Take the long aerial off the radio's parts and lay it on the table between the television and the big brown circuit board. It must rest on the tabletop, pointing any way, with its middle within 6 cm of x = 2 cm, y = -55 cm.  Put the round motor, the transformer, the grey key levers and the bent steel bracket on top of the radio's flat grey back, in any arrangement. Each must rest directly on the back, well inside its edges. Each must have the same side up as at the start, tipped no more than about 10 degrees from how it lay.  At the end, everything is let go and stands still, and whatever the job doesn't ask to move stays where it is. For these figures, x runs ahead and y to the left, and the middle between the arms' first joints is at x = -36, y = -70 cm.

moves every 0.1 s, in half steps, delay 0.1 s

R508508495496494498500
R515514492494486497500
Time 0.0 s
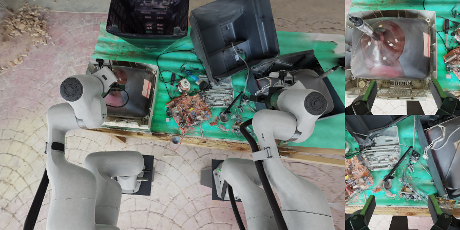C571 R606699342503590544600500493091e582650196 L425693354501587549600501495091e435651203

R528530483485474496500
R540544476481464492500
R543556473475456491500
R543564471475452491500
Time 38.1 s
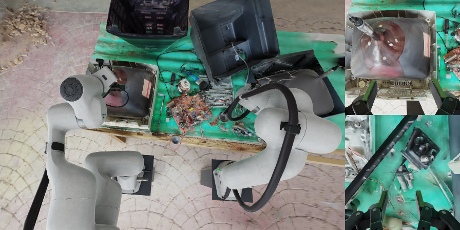C571 R619779361496600508600504506053e590629286 L425693354501587549600501495091e435651203

R514510499508476495500
R516512498506478495500
R516514500506478495500
R514512502504484496500
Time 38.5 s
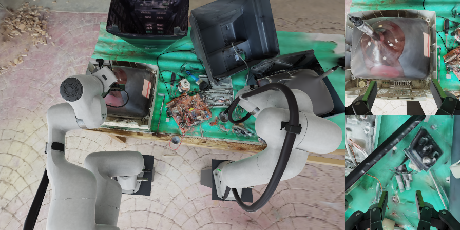C571 R620780360496599511598502518053e590629286 L425693354501587549600501495091e435651203

R512510503502490496500
R509510505
R509508505
R509508505
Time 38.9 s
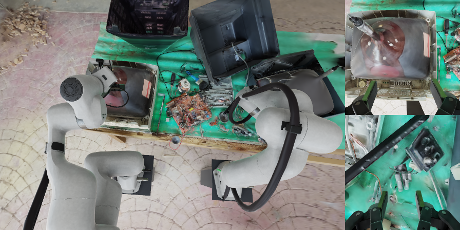C571 R621780359496599512598501522053e591629286 L425693354501587549600501495091e435651203

R509508505
R509508505
R507508505
R505504508
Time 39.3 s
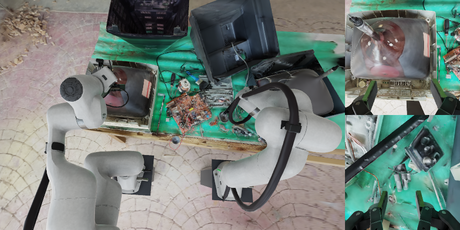C571 R621781359497599512597500522053e590629287 L425693354501587549600501495091e435651203

R503502508
R501500508
R501498506
hold
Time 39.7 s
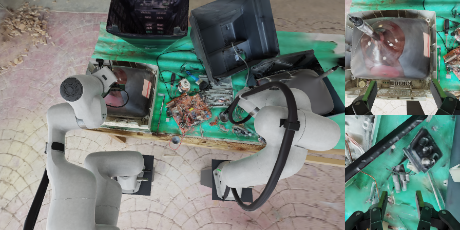C571 R622781360498599512597500522053e590630288 L425693354501587549600501495091e435651203

hold
hold
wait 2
R498508500506502503500
R496516502510504503500
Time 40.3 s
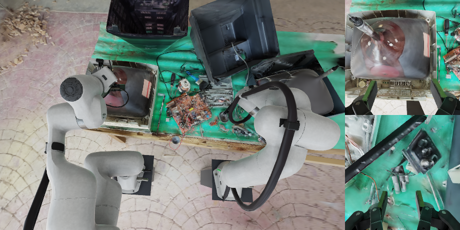C571 R622781360497599512598500522053e590630288 L425693354501587549600501495091e435651203

R498522504514504502500
R502528504514504501500
R504532504510502499500
R507532505
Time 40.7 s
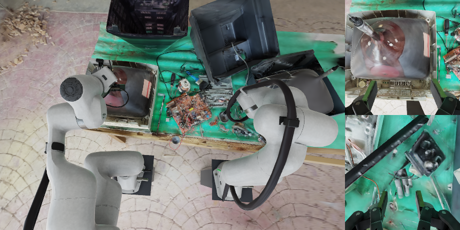C571 R620785361495598520598502519053e591632292 L425693354501587549600501495091e435651203

R509524507
R509522509
R509520509
R507520509
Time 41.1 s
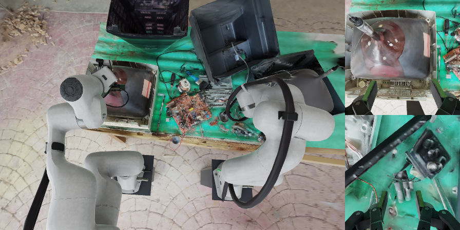C571 R620788361494598520598502520053e591633295 L425693354501587549600501495091e435651203

R509520509
R509520507
R509520507
R509516507
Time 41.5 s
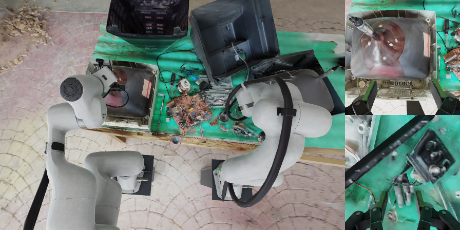C571 R620791362494598520598502520053e592635298 L425693354501587549600501495091e435651203

R511510505
R511504505
R510500503
R508500503
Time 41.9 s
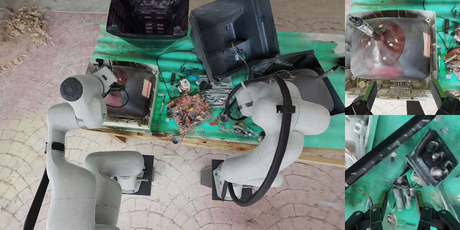C571 R620792362494598520598502520053e592636300 L425693354501587549600501495091e435651203

R508498501
R506500501
R504500500
hold
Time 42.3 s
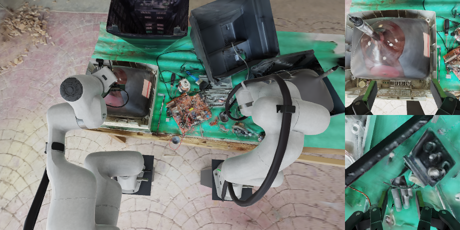C571 R621792363496598521598500520053e592636300 L425693354501587549600501495091e435651203

hold
hold
hold
R500500500500500500460
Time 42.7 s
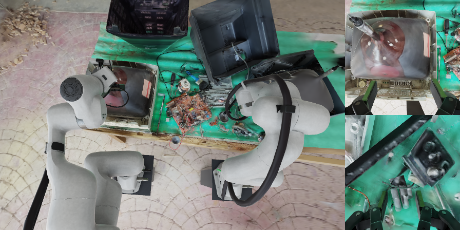C571 R621792363496598520598500520053e592636300 L425693354501587549600501495091e435651203

R500500500500500500460
R500500500500500500460
R500500500500500500460
R500502500500500500464
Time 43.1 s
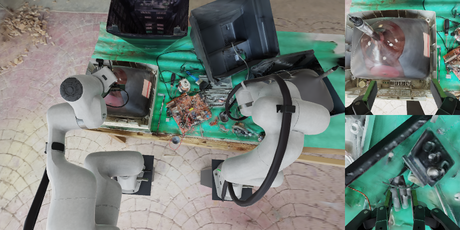C571 R621792363496598521598500520037e592636300 L425693354501587549600501495091e435651203

R500502500500500500464
R495492488500500500464
R489482475
R480462464
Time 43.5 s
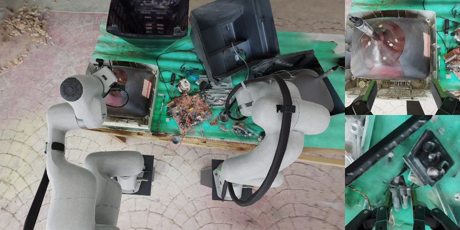C571 R621792363496598521598500520037e592636299 L425693354501587549600501495091e435651203

R469442453
R459416454
R449398459
R448402463
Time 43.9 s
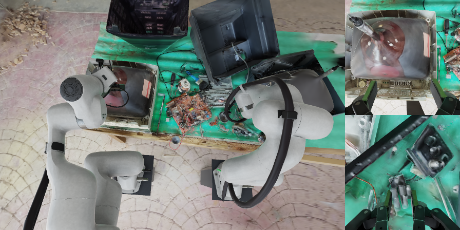C571 R620786360498598520598497521037e591632292 L425693354501587549600501495091e435651203

R448416461501502506490
R456444460499504508490
R466468463497504508490
R473484469497504508490
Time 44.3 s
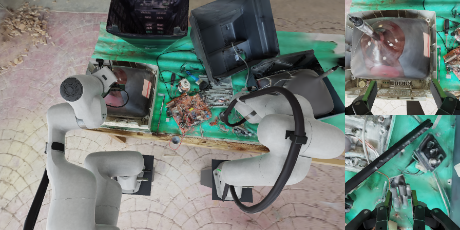C571 R616776358499598522598497520037e590627280 L425693354501587549600501495091e435651203

R477492474497502506490
R477496476497502506490
R478494478497502506490
R480494482
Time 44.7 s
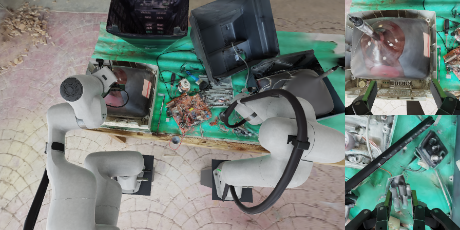C571 R615776357497598521598498520037e591626277 L425693354501587549600501495091e435651203

R487492489
R493494495
R500496498
hold
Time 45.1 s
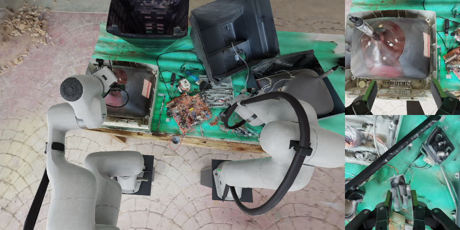C571 R613775355496598521598500519037e591625275 L425693354501587549600501495091e435651203

hold
R502504502
R502504502
R502504502
R502504502
R502504502
R502504502
R502504502
R498496522
R496488541
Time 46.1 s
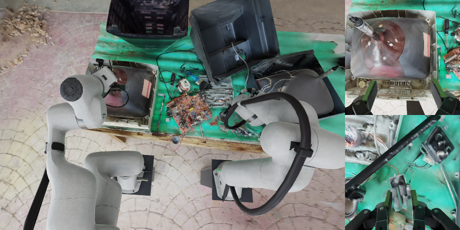C571 R613775355496598521598500519037e591625274 L425693354501587549600501495091e435651203

R491480565500504498490
R485476584500508500490
R475482591498512500490
R466490594498514500490
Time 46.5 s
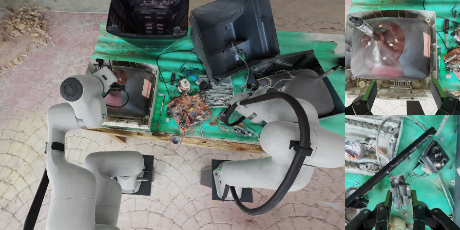C571 R611771364496598521599500517037e590626276 L425693354501587549600501495091e435651203

R457504591498518500490
R449514588498520500490
R444528580498524500490
R442536577498526498490
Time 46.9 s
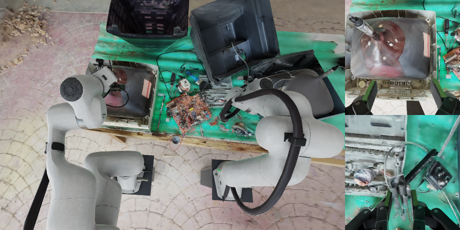C571 R604771375498598521600501507037e588628283 L425693354501587549600501495091e435651203

R447546568498528498490
R456548559500526498490
R469548550502524498490
R486534538502516498490
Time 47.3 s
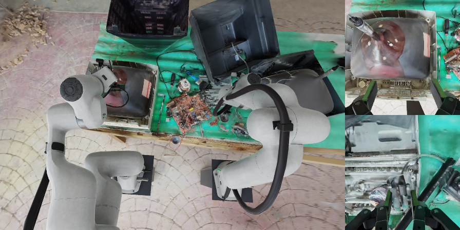C571 R595776382500598520600501495037e584631291 L425693354501587549600501495091e435651203

R495532531502514498490
R499528526504514498490
R499526524504514498490
R498526522504510498490
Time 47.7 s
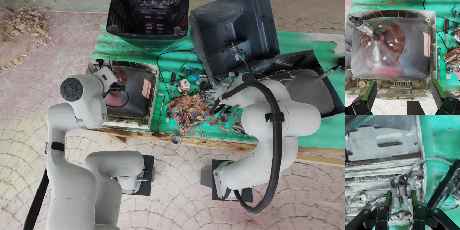C571 R594781384502598519599500489037e582634296 L425693354501587549600501495091e435651203

R498524522504508498490
R500522522504506500490
R500518520
R500514518
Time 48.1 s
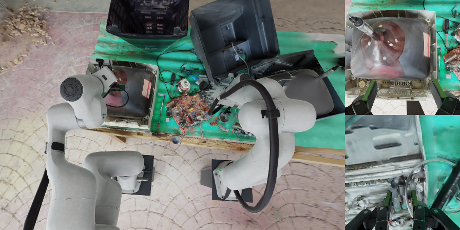C571 R594784384503598519599500486037e581636299 L425693354501587549600501495091e435651203

R498510516
R500506516
R500504516
R500504516
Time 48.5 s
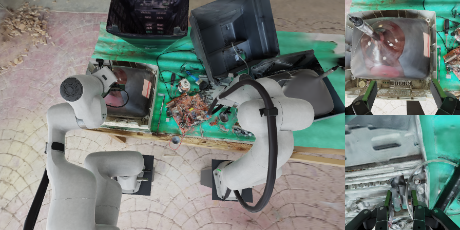C571 R594785385503598519599500486037e580636300 L425693354501587549600501495091e435651203

R499504512504500500514
R500504504504500500514
R502504500502498500514
R502502500502498500509
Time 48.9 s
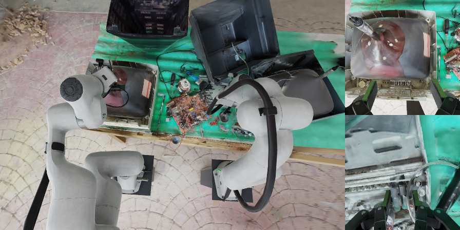C571 R594785386503598520599500485050e580637301 L425693354501587549600501495091e435651203

hold
hold
hold
hold
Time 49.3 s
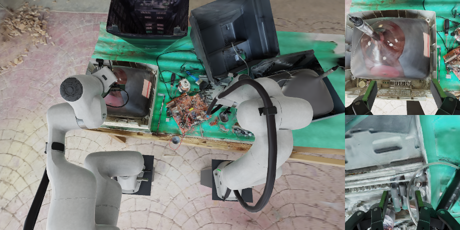C571 R594785386503598520599500485051e580637301 L425693354501587549600501495091e435651203

R504500498
R502500496
hold
R500500496
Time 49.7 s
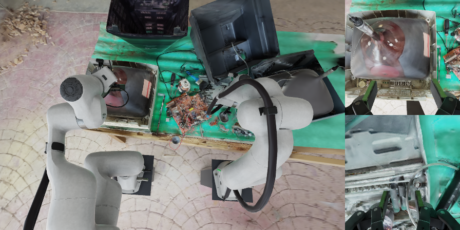C571 R594785386503598521599500486051e580637301 L425693354501587549600501495091e435651203

R500500496
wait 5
R501478494496502500500
R503458490494502501500
R515436472482502504500
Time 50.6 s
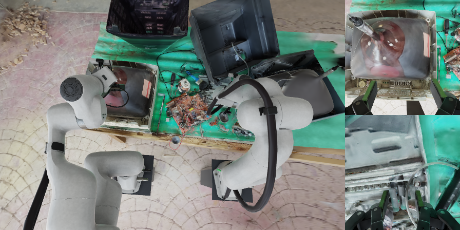C571 R595784386504598521599499486051e581636299 L425693354501587549600501495091e435651203

R523420455471504507500
R534422438465506508500
R541430429464506506500
R540446419466506506508
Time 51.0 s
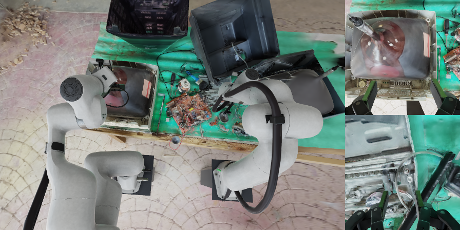C571 R600776378500600507599501486051e583632292 L425693354501587549600501495091e435651203

R539460413466506504508
R537472410466506504511
R536478406468506501505
R536482404470506501510
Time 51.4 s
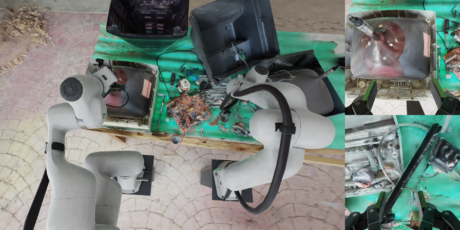C571 R605772367497600491599502484064e587629286 L425693354501587549600501495091e435651203

R534486400472506501506
R531490396472506501510
R527492399474504501506
R522492421482504500500
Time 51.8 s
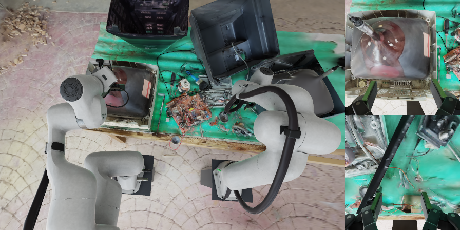C571 R609773353494598479598502482075e589628283 L425693354501587549600501495091e435651203

R519494432484504500500
R516496438486502499500
R516496442486502499500
R517496448488500499500
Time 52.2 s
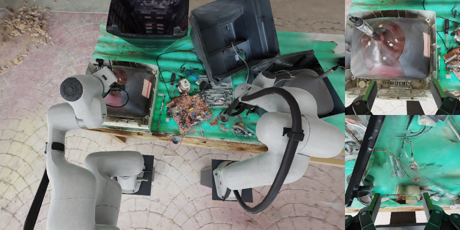C571 R610774346493596473598502481076e590628282 L425693354501587549600501495091e435651203

R514492460490500499500
R513492466492500499500
R513494470492500497500
R513496470492500497500
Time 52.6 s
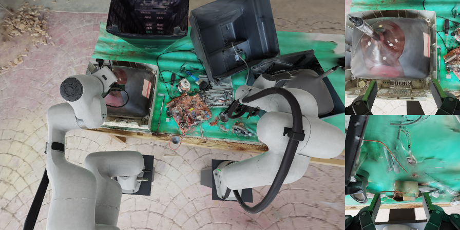C571 R611776342493595470598502481076e590628282 L425693354501587549600501495091e435651203

R513498470492500499500
R513500470492500499500
R515502472492500499500
R514498478494500497500
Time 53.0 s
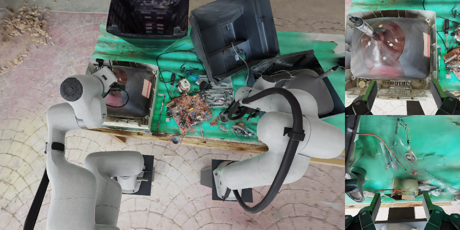C571 R611777339492595469598502481076e590628282 L425693354501587549600501495091e435651203

R514496484494500497500
R513494489496500496500
R515494490496500496500
R515494490496500496500
R515494490496500496500
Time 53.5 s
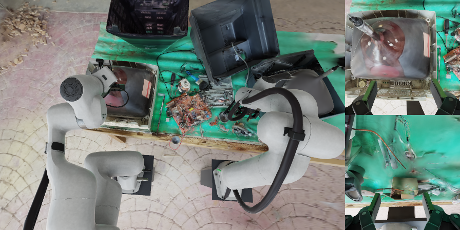C571 R611777338492595468598502481076e591628282 L425693354501587549600501495091e435651203

R511494491
R505494493
R502494498
R498496500
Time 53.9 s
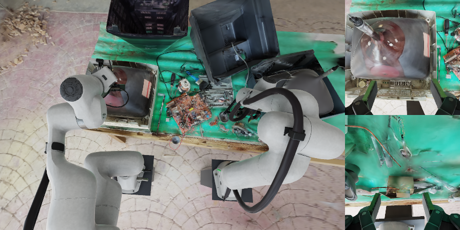C571 R613777337493594467598501481076e591628282 L425693354501587549600501495091e435651203

R496496502
R496496504
R496496504
R496496504
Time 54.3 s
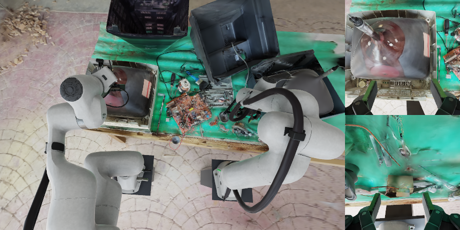C571 R613777337493594466598500480076e591627282 L425693354501587549600501495091e435651203

R498498504
hold
hold
hold
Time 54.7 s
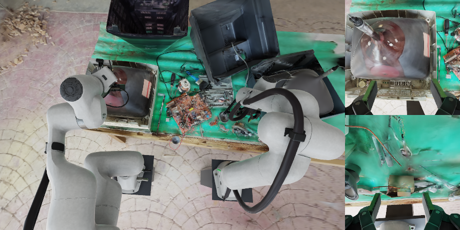C571 R613776337493594467598500480076e591628282 L425693354501587549600501495091e435651203

hold
R499512494492500501500
R499524488486500503500
R499538486486500503500
R497548488490500501500
R495550490494498503500
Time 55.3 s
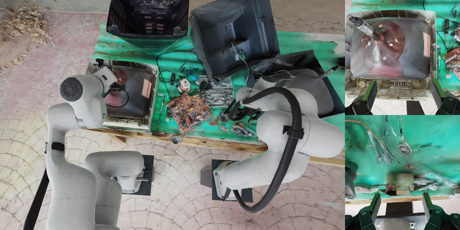C571 R613778334493592462598499480076e590628284 L425693354501587549600501495091e435651203

R494544497
R494540503
R496538504
R496538504
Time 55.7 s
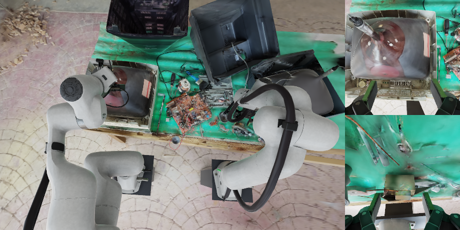C571 R612782332493591459598498480076e589630288 L425693354501587549600501495091e435651203

R494538503
R494538501
R494534501
R496530500
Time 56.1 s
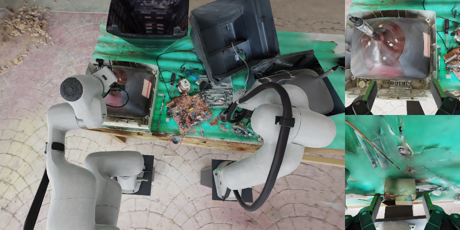C571 R612784332493591459598498480076e588631290 L425693354501587549600501495091e435651203

R496524502
R496522502
R496520502
R496520502
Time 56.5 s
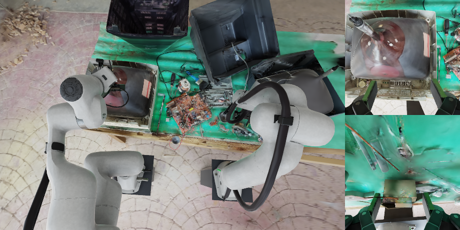C571 R612785332493591459598499480076e588631291 L425693354501587549600501495091e435651203

R496518500
R498514498
R500506498
hold
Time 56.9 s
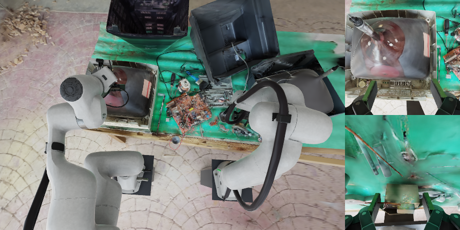C571 R611788332492591460598500481076e588632293 L425693354501587549600501495091e435651203

hold
hold
hold
hold
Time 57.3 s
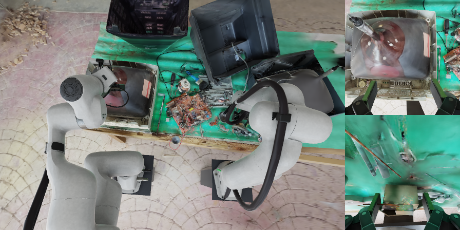C571 R612788332492592460598500481076e588632293 L425693354501587549600501495091e435651203

R498496502
hold
hold
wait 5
R500500496498500500460
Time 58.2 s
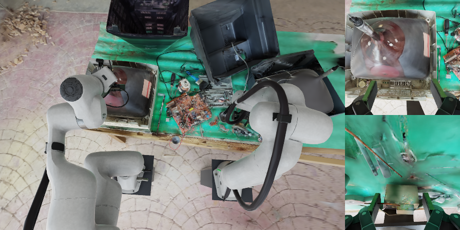C571 R611787333492592461598500481076e588632293 L425693354501587549600501495091e435651203

R500500496498500500460
R500500496498500500460
R500500496498500500460
R500500496498500500460
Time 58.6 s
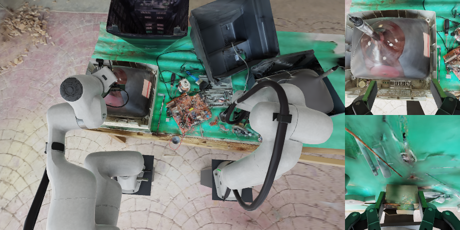C571 R611787333492592461598500481060e588632292 L425693354501587549600501495091e435651203

R500500498498500500460
R500484502498500500460
R503468508
R503440514
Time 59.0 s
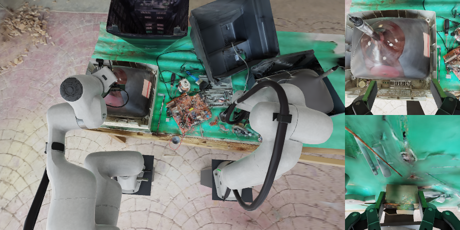C571 R611787332492591460598501481060e588631291 L425693354501587549600501495091e435651203

R508414521
R512392521
R512380519
R510394515
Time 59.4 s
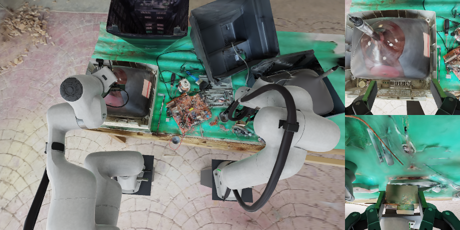C571 R612776334491591460598502482060e590628284 L425693354501587549600501495091e435651203

R507412511
R507444507
R506468503499502494490
R508484503499502494490
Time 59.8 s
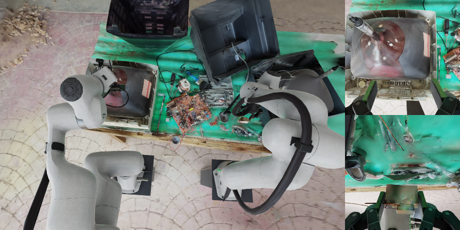C571 R611766336490592461598503481060e592626275 L425693354501587549600501495091e435651203

R510490501497500494490
R510492501497500494490
R510492503497500494490
R507492505
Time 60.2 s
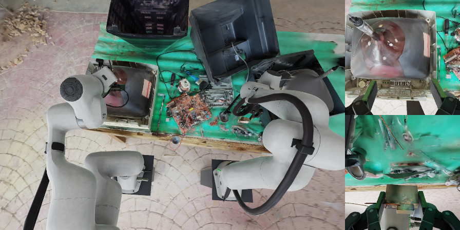C571 R612766335491591461598502481060e593626275 L425693354501587549600501495091e435651203

R503492506
R501494506
R498496504
hold
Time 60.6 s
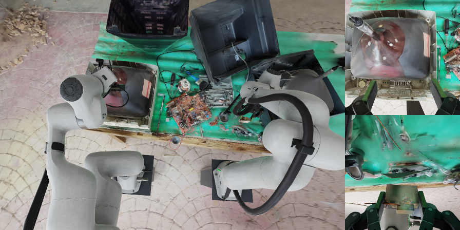C571 R613765336492591460598500481060e593626275 L425693354501587549600501495091e435651203

hold
hold
hold
R496498502500508500490
R490496505500516500490
